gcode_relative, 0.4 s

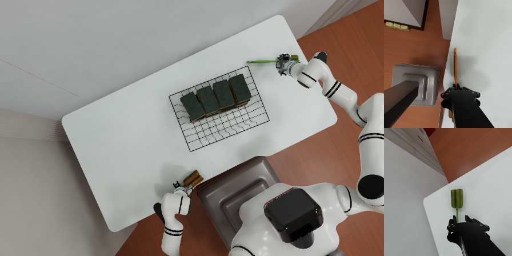R 476 -379 81, 38 -20 -91, -80 42 -42, 35. L 205 263 24, 1 0 -100, 99 16 1, 5. Camera 329 139 1225, 7 -4 -100, -49 -87 0

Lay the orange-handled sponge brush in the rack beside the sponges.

T1 G91 G1 X0.0 Y0.0 Z0.0 A0.0 B0.0 C0.0 S34.5
T2 G91 G1 X26.6 Y-1.8 Z25.1 A3.1 B-1.1 C-16.2 S0.0
